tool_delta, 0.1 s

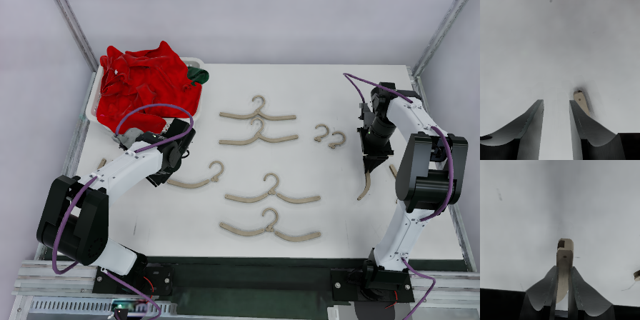R 359 890 467, -1 100 -4, 100 1 -3, 11. L -249 872 438, -52 78 34, 55 0 84, 25. Camera 947, -1 87 48, 100 1 0

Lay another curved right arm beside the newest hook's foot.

R497452487500504527489 L528499519478501527499
